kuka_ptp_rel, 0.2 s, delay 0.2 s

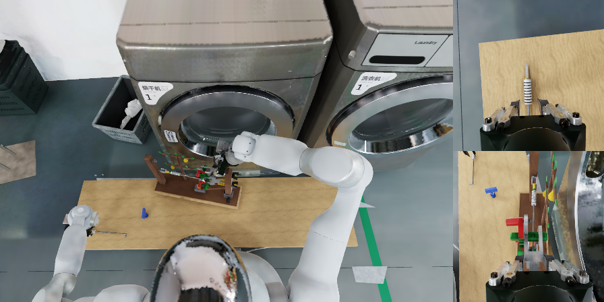R joints 60 71 -111 91 94 -21 -26, 510 31 427, 9 46 -88, 98 -19 0, 30. L joints 62 -34 -21 -70 -128 8 -64, 336 648 141, 2 29 -96, 100 -9 0, 29. Camera 41 -41 1491, 47 1 -88, -3 -100 -2

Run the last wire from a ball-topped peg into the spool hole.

R: GRIP(0.0)
L: PTP_REL {A1 -0.48, A2 -0.38, A3 0.39, A4 1.06, A5 0.41, A6 0.32, A7 0.64}
L: GRIP(29.7)
